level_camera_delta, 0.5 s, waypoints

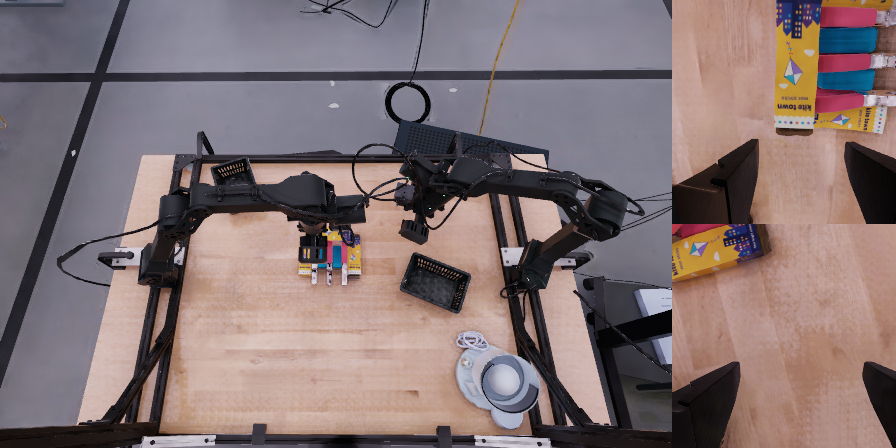R 167 935 430, -37 93 -1, 26 11 96, 65. L -60 875 381, -3 97 24, -1 23 -97, 46. Camera 1034, -1 91 41, 100 1 0

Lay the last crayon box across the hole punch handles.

R500500500500499500501 L479491499500500500501
